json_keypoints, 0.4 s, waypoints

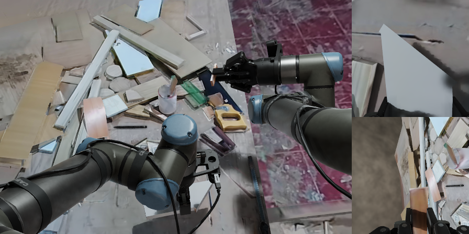R 649 -123 271, 25 92 -31, -8 -30 -95, 21. L 356 -18 86, -1 -5 -100, -99 -13 1, 72. Camera -113 3 990, 64 -1 -77, -1 -100 0
{"right": {"points": [619.3, -232.8, 308.0, 650.7, -116.6, 289.9, 647.2, -128.9, 251.2]}, "left": {"points": [357.2, -12.1, 205.9, 310.4, -24.1, 86.7, 401.9, -11.9, 85.3]}}

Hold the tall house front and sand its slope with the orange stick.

{"right": {"points": [619.3, -232.8, 307.7, 649.8, -119.7, 279.8, 648.1, -125.7, 260.8]}, "left": {"points": [324.0, -12.2, 194.7, 298.4, -19.4, 74.7, 351.0, -13.8, 74.8]}}
